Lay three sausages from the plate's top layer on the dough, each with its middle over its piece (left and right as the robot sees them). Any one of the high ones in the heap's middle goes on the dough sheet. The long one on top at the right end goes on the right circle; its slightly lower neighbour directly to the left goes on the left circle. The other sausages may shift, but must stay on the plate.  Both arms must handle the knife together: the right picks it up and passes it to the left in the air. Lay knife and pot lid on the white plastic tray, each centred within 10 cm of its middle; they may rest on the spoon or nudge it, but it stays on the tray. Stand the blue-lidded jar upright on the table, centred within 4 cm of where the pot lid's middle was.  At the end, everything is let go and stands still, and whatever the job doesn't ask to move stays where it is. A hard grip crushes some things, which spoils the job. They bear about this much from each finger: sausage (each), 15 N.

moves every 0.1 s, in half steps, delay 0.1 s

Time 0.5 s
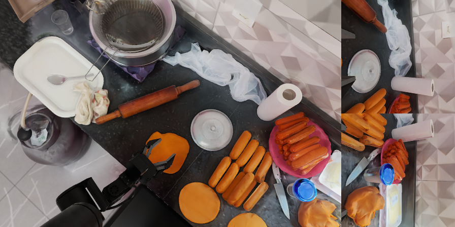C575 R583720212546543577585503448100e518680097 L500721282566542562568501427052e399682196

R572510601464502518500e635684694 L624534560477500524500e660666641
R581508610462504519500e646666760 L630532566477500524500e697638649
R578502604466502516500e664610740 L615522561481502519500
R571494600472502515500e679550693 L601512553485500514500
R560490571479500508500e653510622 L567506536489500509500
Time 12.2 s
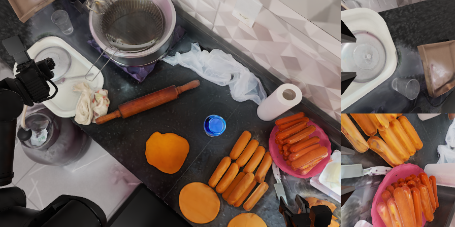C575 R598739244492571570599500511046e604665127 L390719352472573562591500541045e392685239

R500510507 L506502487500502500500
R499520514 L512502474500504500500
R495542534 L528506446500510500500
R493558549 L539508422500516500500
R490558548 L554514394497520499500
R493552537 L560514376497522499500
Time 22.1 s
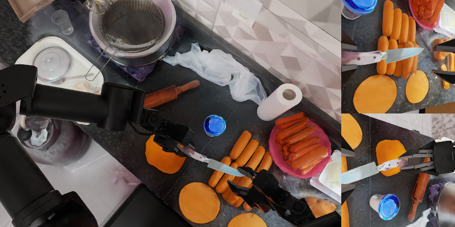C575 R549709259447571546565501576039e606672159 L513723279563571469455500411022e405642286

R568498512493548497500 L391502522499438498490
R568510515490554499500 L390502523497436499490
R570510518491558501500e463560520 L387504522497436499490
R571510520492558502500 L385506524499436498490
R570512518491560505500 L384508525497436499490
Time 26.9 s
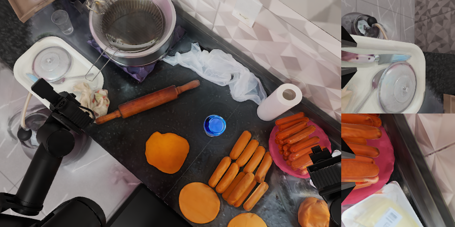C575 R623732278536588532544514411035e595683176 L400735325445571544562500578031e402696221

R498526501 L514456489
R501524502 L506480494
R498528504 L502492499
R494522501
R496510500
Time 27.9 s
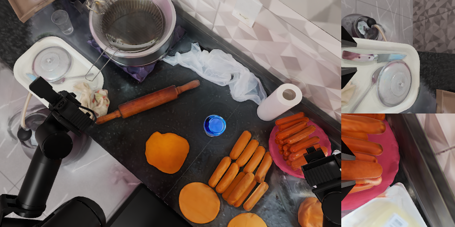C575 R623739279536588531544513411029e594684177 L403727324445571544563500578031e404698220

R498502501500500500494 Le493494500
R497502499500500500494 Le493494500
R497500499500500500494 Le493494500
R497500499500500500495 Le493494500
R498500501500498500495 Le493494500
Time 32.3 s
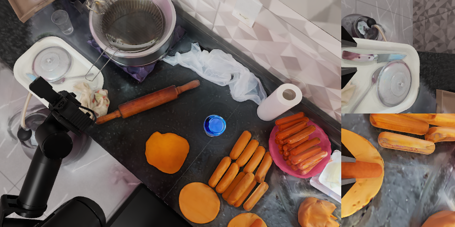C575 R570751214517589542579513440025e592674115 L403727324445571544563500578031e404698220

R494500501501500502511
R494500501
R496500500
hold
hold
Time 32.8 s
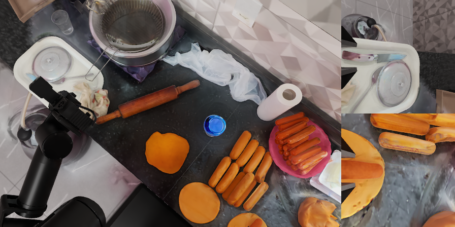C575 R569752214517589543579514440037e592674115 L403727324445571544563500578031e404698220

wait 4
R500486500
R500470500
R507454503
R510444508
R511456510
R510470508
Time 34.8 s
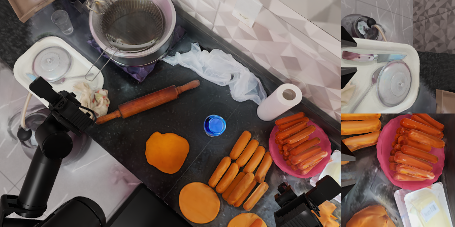C575 R595724253532590530563503422028e598684155 L403727324445571544563500578031e404698220

R587484627492522491500
R585484626493524493500e489448643
R574484612494522494500
R566484596494518494500
R544488564495512496500
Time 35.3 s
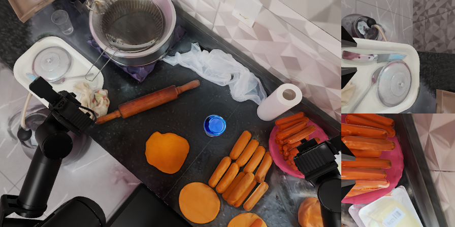C575 R615723282542589517546495411028e597674186 L403727324445571544563500578031e404698220

R530490541496508498500
R515496517
R506496506
hold
hold
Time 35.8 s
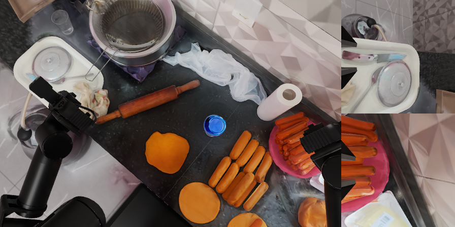C575 R620721290544589513542493409028e593668197 L403727324445571544563500578031e404698220

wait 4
R504510500
R507522500
R515550502499498498500
R518572503
R514582496
R509578495
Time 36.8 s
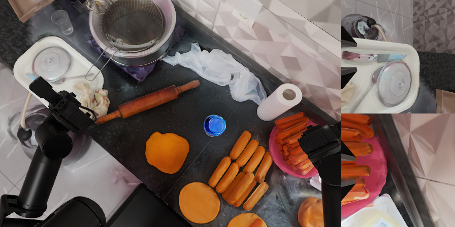C575 R623731291545588514542493410028e591669199 L403727324445571544563500578031e404698220

R501558494
R499538494
R499518498
R499508498
R497506499501500502495
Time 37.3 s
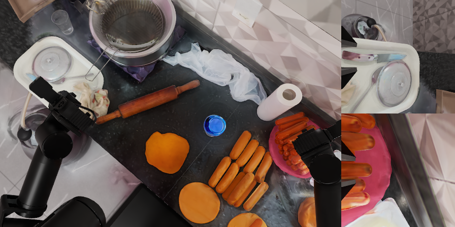C575 R624741290545588513542492410028e588671201 L403727324445571544563500578031e404698220

R497506499501500502495
R498506497500500500494
R498506497500500500494
R497504499500500500494
R497504499501500502494
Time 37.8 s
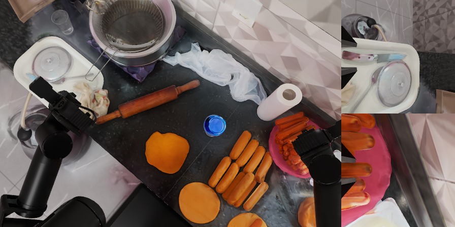C575 R624741290545588513542492410022e588672200 L403727324445571544563500578031e404698220

R497504499501498502495
R497504499498498501495
R497490499498500501507
R496476500
R498446504
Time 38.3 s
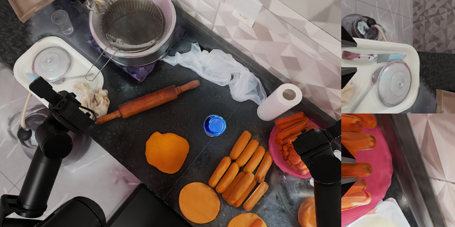C575 R623741290544589513543492410021e589671200 L403727324445571544563500578031e404698220

R504422507
R507428507e525468494
R506446506e520472495
R510472501
R507486503
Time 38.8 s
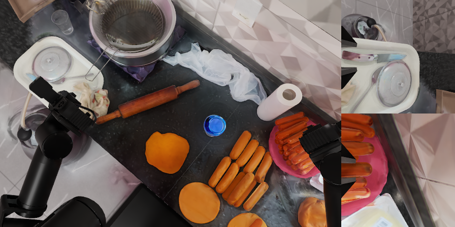C575 R623728291544589513543492410021e592667199 L403727324445571544563500578031e404698220

R504496500
R504496500
R504496500
R504496500
R503496501
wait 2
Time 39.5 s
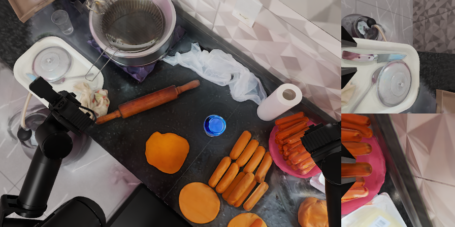C575 R623727291544589513543492410021e593666199 L403727324445571544563500578031e404698220

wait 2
R488492500503498501500
R476486499503494501500
R446472496504488502500
R422460496506484501500
R387464499509476504500
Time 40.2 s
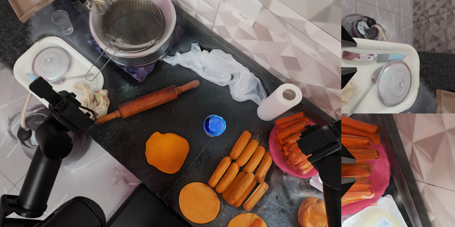C575 R616722290543588517547494412021e594668196 L403727324445571544563500578031e404698220

R363476495510470505500e513514471
R350496493511468507500e507518477
R352506492510468505500
R348512493509468506500
R345512492509468506500
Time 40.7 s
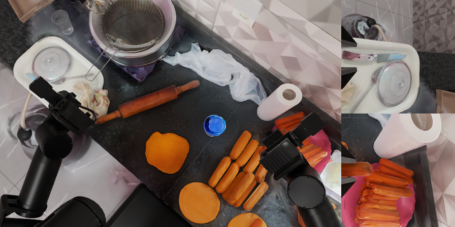C575 R583717290533587535567504426021e595672191 L403727324445571544563500578031e404698220

R341510494510468508500
R340510492508468509500e478516518
R342510491506468510500e475510525
R345506492508466509500
R344506495508468509500
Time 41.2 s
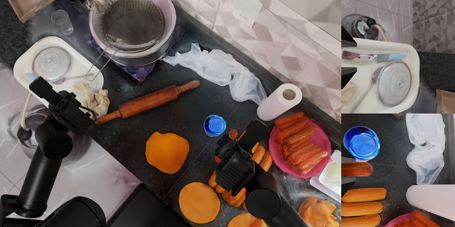C575 R545719288516586549584514448021e589678194 L403727324445571544563500578031e404698220

R342508491506468510500
R347520491506468510500
R355534490506470510500e452516532
R384572491502476508500e453524519
R411598493501482506500
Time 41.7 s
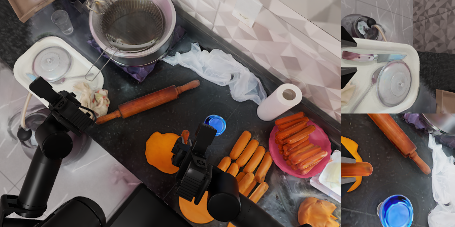C575 R509724287495582556593525472021e579683200 L403727324445571544563500578031e404698220

R450616491498490504500
R470616490
R491586494
R493556493
R494522499e488516491
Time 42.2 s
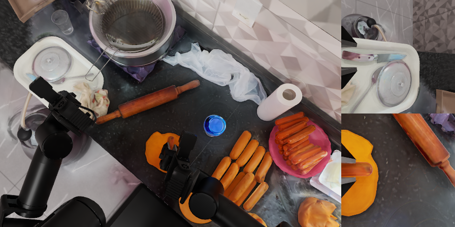C575 R500747286490582556594527478021e571689200 L403727324445571544563500578031e404698220

R494508499e490512492
R493506497498500501514
R495506496498500501510
R495504496500498500507
R496502498
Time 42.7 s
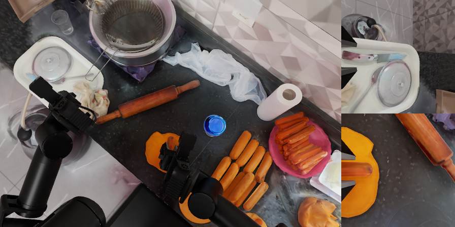C575 R500749287490582556594527478031e569691199 L403727324445571544563500578031e404698220

R497502499
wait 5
R499486498
R500472500
R506454501
R514444503
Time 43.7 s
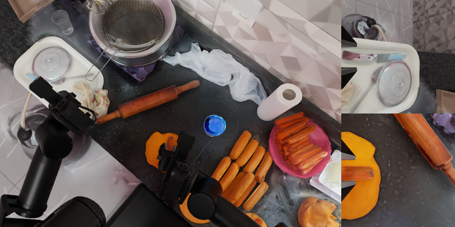C575 R499746286489583555594527479031e570690199 L403727324445571544563500578031e404698220

R515456505
R512470504
R524462501499504498500
R539442502
R575430508499512494500
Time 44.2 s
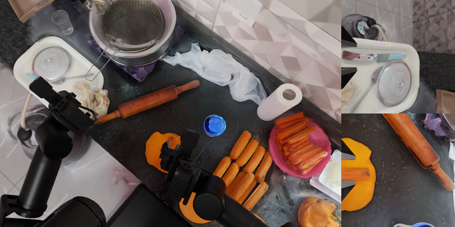C575 R502736286490583555594526478031e574687199 L403727324445571544563500578031e404698220

R606430508497518488500
R629452508496526482500
R643472508492530479500
R649490505490534480500
R654492506489534479500
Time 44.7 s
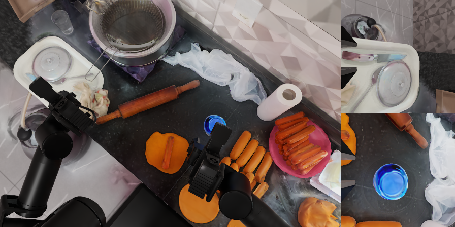C575 R530725286511586550590512459031e584680198 L403727324445571544563500578031e404698220

R652496503486534481500
R653492505486536481500
R652492503484536482500e532446506
R652492503482536483500e535426516
R657488504483536480500
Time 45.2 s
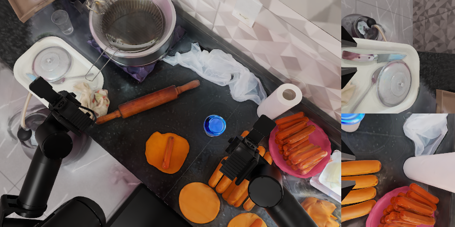C575 R566725286537588530574491434031e591672197 L403727324445571544563500578031e404698220

R657488504484536482500
R654490502482534485500
R646488502480534486500e490446537
R621488503484530489500e480452543
R602486505487524490500
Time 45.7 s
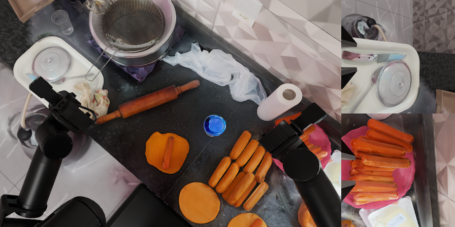C575 R602725286552585501550471418031e592658204 L403727324445571544563500578031e404698220

R568490503490516492500
R543492502495510496500
R518496503
R508496502e497486507
Re499488506
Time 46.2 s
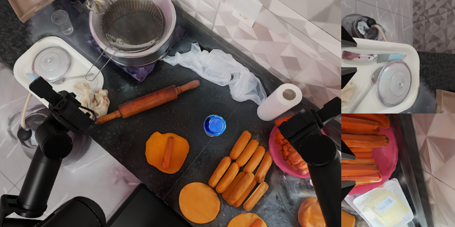C575 R615724287555583490540464416031e588654210 L403727324445571544563500578031e404698220

R503494501
R501496502
hold
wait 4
R505510497
R510520496
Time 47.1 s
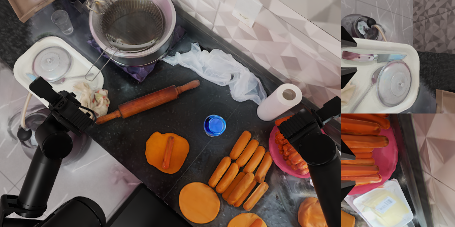C575 R615723287555583491540464416031e588653210 L403727324445571544563500578031e404698220

R521546489500498500500
R528568485
R525578475497498499500
R518574475
R507556481
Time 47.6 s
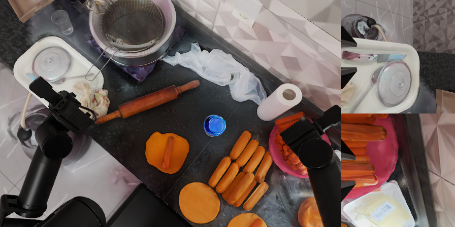C575 R621736284556583492541464416031e587658209 L403727324445571544563500578031e404698220

R503536486
R499518494
R498508497
R498504501500498500495
R498502501500498500495
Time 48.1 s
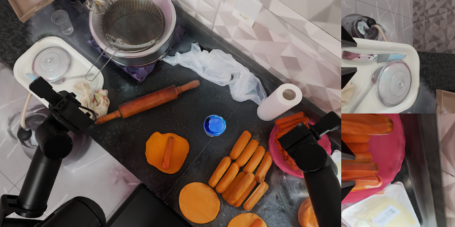C575 R622742282556583492541464416030e586661209 L403727324445571544563500578031e404698220

R499502498498498501494
R499502498498500501494
R500502500500500500494
R500502500500500500494
R499502498500500500494
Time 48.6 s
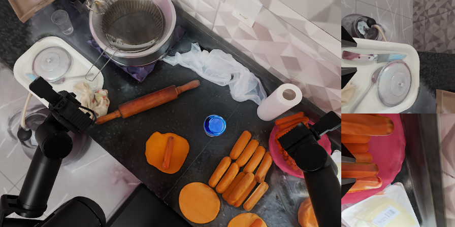C575 R622742282556583492542464417023e586661209 L403727324445571544563500578031e404698220

R499500498500500500495
R500500500500500500495
R498488504500500500507
R495476508
R491446520
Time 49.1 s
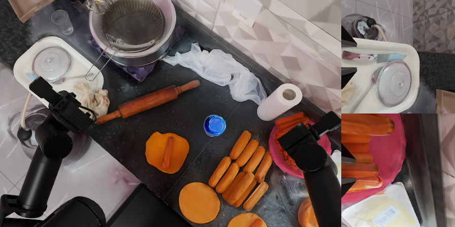C575 R621741282556583491542463417021e586660209 L403727324445571544563500578031e404698220

R491424527
R492432529
R492452521
R493476511
R497488507e499486506
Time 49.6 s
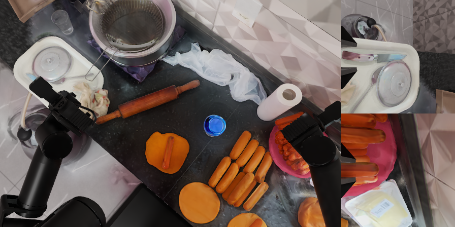C575 R620729286555583491541463417021e586655210 L403727324445571544563500578031e404698220

R498496504
R500494504
R499494506
R499496506
R498496504
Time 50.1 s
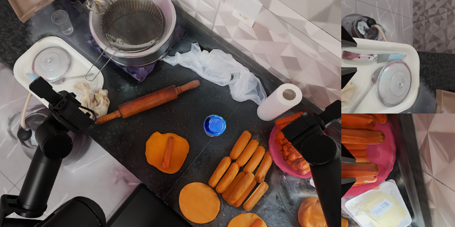C575 R619729286555583491542463417021e587654211 L403727324445571544563500578031e404698220

hold
hold
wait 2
R491496494501498502500
R481494488503496501500
R458488477506488501500
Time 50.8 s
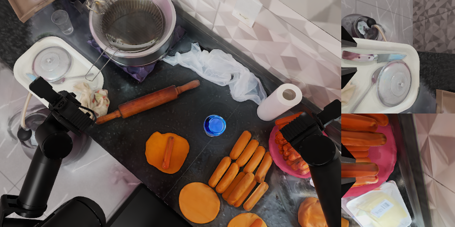C575 R618728286555583493543464417021e588653209 L403727324445571544563500578031e404698220

R435484467507482503500
R408488453509476506500
R390492443511472507500e551484438
R379502436511470507500e541486444
R379504433510468505500
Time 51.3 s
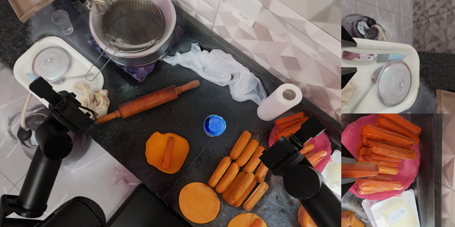C575 R597725276552585509558472423021e600652196 L403727324445571544563500578031e404698220

R378508434510468508500
R375512431509468511500
R375512431509470511500
R375510431507470512500e502508492
R373512430507468512500e496508505
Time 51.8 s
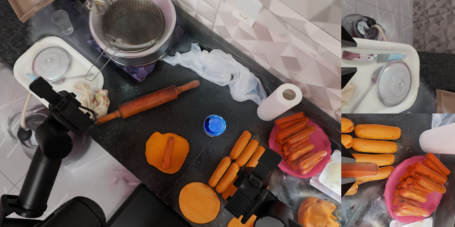C575 R566726261541586531578484440021e604655188 L403727324445571544563500578031e404698220

R375508434508468509500
R372516433505468511500
R372524433504470514500
R392548442505474511500
R411568451501480509500
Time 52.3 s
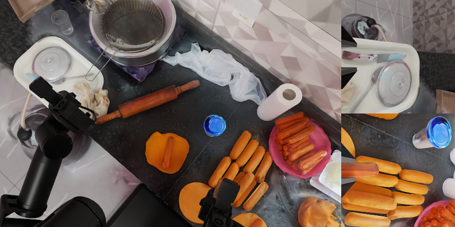C575 R536729246523586546592496462021e601662189 L403727324445571544563500578031e404698220

R446586465499488506500e470548512
R471592480499494503500e474544504
R491574489
R495550491
R497520499
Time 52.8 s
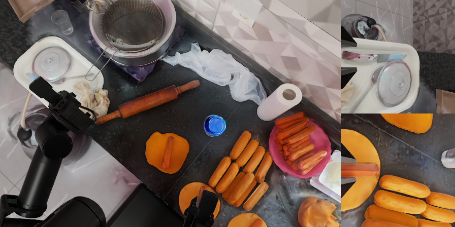C575 R526747240517586548595499469021e595672191 L403727324445571544563500578031e404698220

R497508499
R496502500499498503514
R497500499499498503510
R500500500500500500506
hold
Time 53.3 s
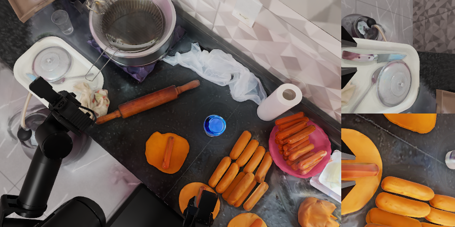C575 R526749240516586548595500469031e595673191 L403727324445571544563500578031e404698220

hold
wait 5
R500490500
R500478500
R502450503
R505428509
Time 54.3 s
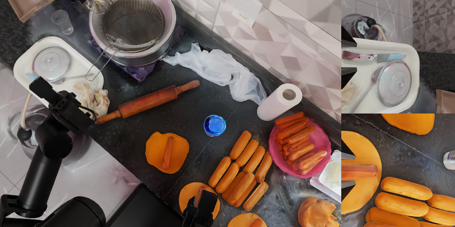C575 R525746240516587548595500469031e595672191 L403727324445571544563500578031e404698220

R507416515
R509416518
R508438514
R507458512e505454520
R505482504e502468518
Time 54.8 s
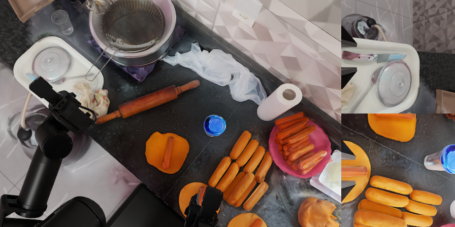C575 R526730242516587548595500469031e598663193 L403727324445571544563500578031e404698220

R502492503
hold
hold
hold
hold
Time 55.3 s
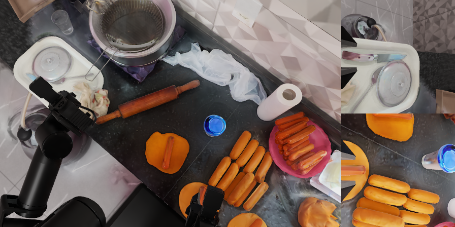C575 R527728243516586548595500469031e598660195 L403727324445571544563500578031e404698220

hold
hold
hold
hold
hold
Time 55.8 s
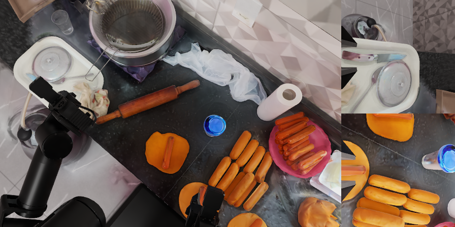C575 R527728243516586548595500469031e599660195 L403727324445571544563500578031e404698220

hold
hold
hold
hold
hold
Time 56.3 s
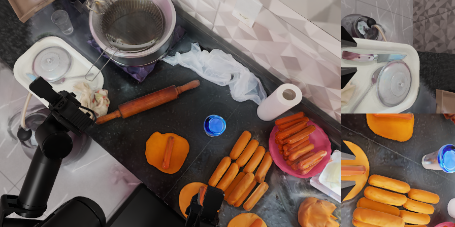C575 R527728243516586548595499469031e599660195 L403727324445571544563500578031e404698220

done
